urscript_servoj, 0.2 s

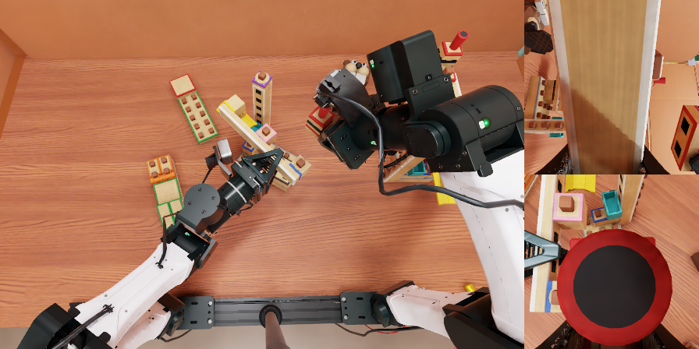R joints 22 87 108 -81 -11 -18, 298 -92 330, 38 36 -85, 68 -73 0, 30. L joints -34 72 24 47 15 -90, 296 -1 238, 66 -75 -1, 1 0 100, 31. Camera 60 34 796, 34 -1 -94, -3 -100 0
servoj([0.3910, 1.5217, 1.8838, -1.4179, -0.1955, -0.3187]) # right
rq_move(174) # right
servoj([-0.5894, 1.2531, 0.4259, 0.8181, 0.2565, -1.5738]) # left
rq_move(173) # left

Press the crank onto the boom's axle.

servoj([0.4442, 1.5214, 1.8560, -1.4138, -0.1558, -0.2512]) # right
rq_move(255) # right
rq_move(255) # left
